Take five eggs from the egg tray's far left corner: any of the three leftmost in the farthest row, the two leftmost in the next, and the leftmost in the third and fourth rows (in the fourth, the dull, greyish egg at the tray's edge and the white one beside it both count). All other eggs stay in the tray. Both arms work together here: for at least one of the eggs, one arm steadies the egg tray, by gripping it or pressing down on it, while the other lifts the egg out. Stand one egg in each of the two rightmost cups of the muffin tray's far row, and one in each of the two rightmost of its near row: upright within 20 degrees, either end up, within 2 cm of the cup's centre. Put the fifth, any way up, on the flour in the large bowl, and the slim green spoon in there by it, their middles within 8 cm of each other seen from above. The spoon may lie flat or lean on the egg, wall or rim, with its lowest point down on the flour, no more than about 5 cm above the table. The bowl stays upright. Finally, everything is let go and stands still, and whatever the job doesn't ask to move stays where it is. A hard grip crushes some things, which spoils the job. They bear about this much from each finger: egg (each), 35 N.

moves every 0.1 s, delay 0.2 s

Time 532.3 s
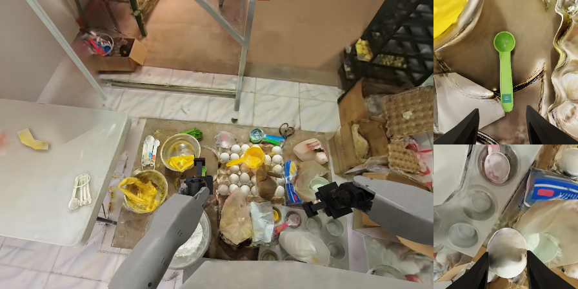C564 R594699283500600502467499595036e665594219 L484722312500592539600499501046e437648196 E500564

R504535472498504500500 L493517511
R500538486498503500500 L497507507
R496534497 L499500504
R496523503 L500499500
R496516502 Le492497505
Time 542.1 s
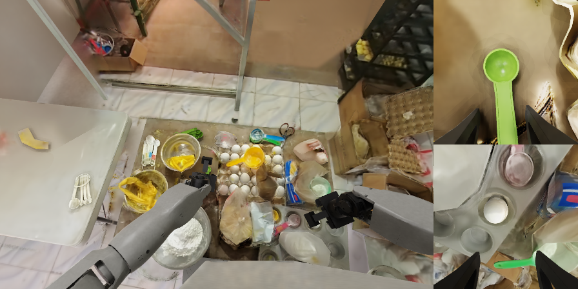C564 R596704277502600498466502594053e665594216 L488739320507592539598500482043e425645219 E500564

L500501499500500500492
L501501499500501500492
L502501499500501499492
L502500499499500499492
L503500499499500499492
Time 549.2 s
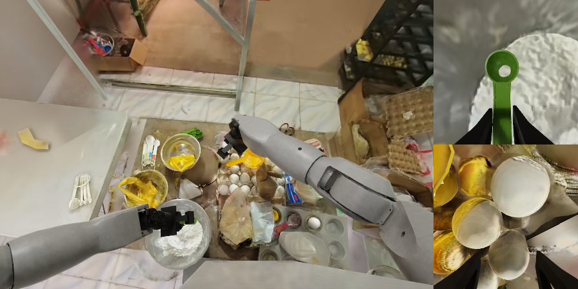C564 R522729352500600500430500571050e582630273 L466732272540591504510500401023e378608226 E500564

R501498501501500500492 L500502497
R500499500500500500492 L500502497
R501499500500500500492 L500501497
R501499500500500500493 L500501497
R500498500500500500494 L500500497
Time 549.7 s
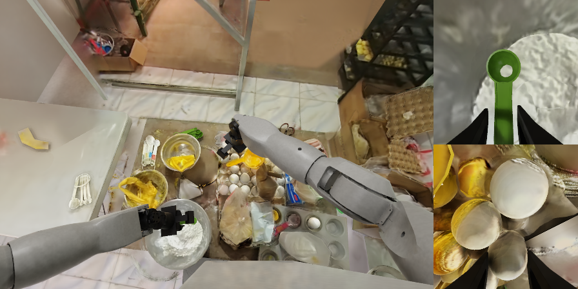C564 R521729352499600500430499571036e582630273 L466732273540591505510501401028e378608225 E500564

R501499500500500500495
R501499500500500500495
R501499500500500500506
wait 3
R500489500 L500490499
R500479500 L500481499
R500469501 L501471500
R500465502 L497467507
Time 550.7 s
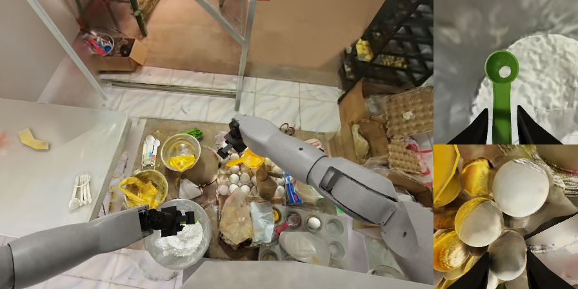C564 R522727352500600500429500570035e584630273 L467731271541591505511500401028e378607225 E500564

R500452503501504501500 L495461512
R500440505501506500500 L497455518
R513440504501507501500 L498453522
R524446502502507501500 L497455520
R550467495501508500500 L497465515
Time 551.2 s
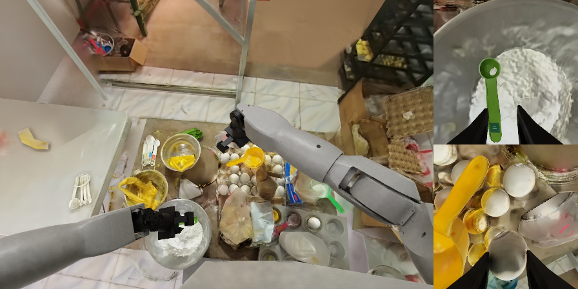C564 R522703350500600499434500575035e597627272 L468714271541591503510498401028e372599224 E500564

R568485490500508499500 L498474513
R577497479499508499500 L498485511
R578500470499508498500 L498491509
R570500459499508499500e561488456 L500493508
R566499451500509500500e560485450 L501494508
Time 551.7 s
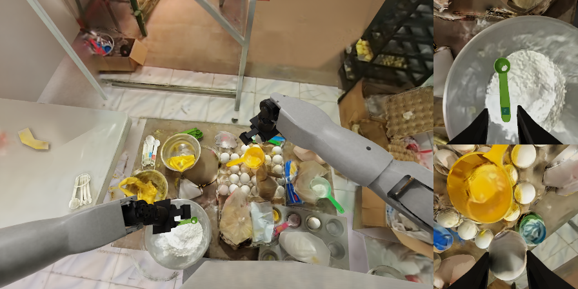C564 R547693347500600501443499582035e617623265 L466705273540591503510499401028e369593224 E500564

R561501443499508500500e558482446 L500494508
R545501457499506500500e542485460 L500494508
R545502455499506499500e541481459 L500495507
R529501470500504499500 L500496504
R529501464500504500500 L500498502
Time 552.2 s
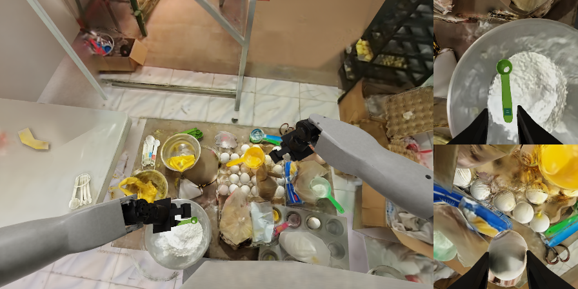C564 R571693328500600500453500588035e639618247 L467704274541591504510499401028e369593224 E500564

R518500476500503501500
R529500464499504500500
R524502474499504499500
R529503463499504499500
R520502474500503500500
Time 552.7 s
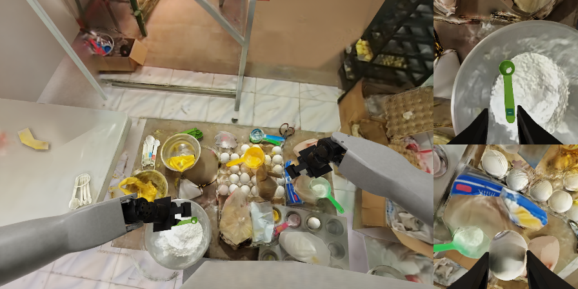C564 R584694313500600501459499591035e651610234 L467704275541591504510500401028e369593224 E500564

R527502463499504500500
R521502474499504500500
R526503464499504499500
R519503473499503499500
R524505462498504499500
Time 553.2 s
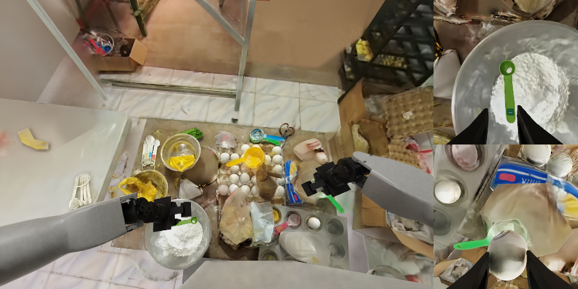C564 R596696299499600502466498594035e662599222 L467704275541591504510500401028e369593224 E500564

R519503472500504500500
R524504462499504499500
R519504470499503499500
R524505462499504500500
R519503472500503500500
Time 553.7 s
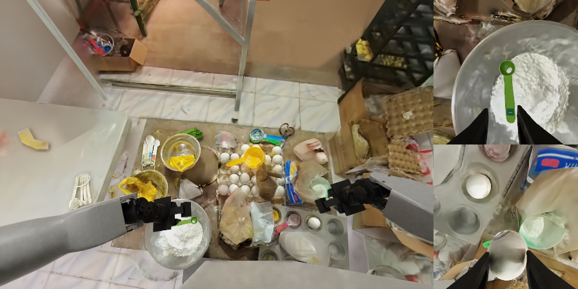C564 R605698284500600501471499596035e668589215 L467704275541591504510500401028e369593224 E500564

R524505464498503499500
R525508463499505499500
R518522470499505499500
R513534481498505499500
R500540494499504501500
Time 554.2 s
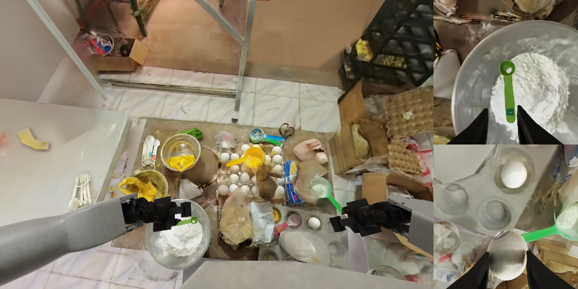C564 R617702268500600501478499598035e672580209 L467704275541591504510500401028e369593224 E500564

R494537498e485536489
R494527500e488528490
R494522497
R498511498
R500503501
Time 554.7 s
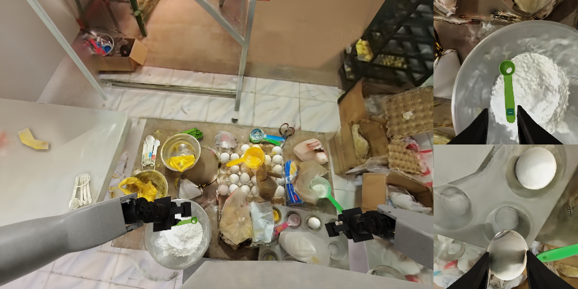C564 R617718267500600501482499598035e668589206 L467704275541591504510500401028e369593224 E500564

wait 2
R499499502
R499499502
hold
R501504503
R503510505
R502514505
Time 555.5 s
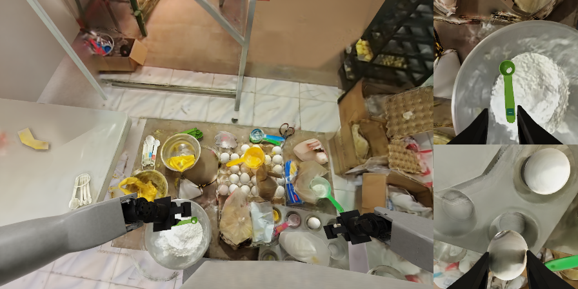C564 R617720266500600500482500598035e667591205 L467704275541591504510500401028e369593224 E500564

R500514504
R498513503
R498513502
R498511501
R498508502
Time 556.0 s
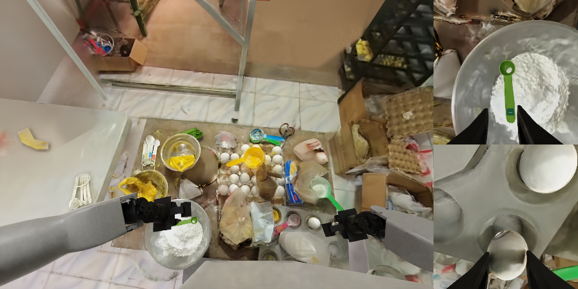C564 R618727268500600500482500598035e664596205 L467704275541591504510500401028e369593224 E500564

R499503502501500500514
R499501502501500500513
R499501501500500500508
hold
hold
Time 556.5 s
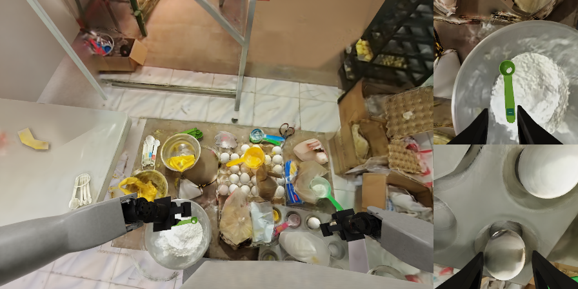C564 R618729268500600501482499598047e663598205 L467704275541591504510500401028e369593224 E500564

hold
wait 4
R500488499 L506498509499502501527
R500477500 L512498519498503501527
R501467499500501500500 L523496542498505501515
R505464499500503500500 L534493555497508501500
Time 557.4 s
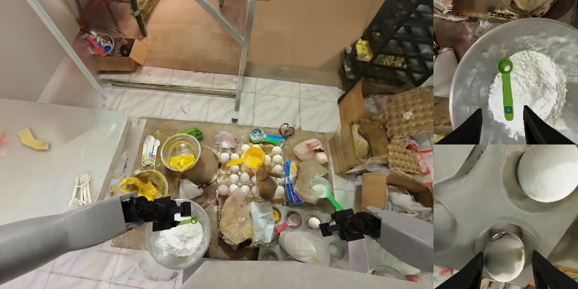C564 R616726268499600500481500598047e664596206 L467704277539592501509497400053e371595228 E500564

R503456500497507501500 L538491565498508501500
R502471498497506501500 L528492547500505500500
R501467501498507502500 L526494542499505501500
R500479499498506502500 L516498525497504501500
R491483511496507502495 L518501536497504502500e527514528
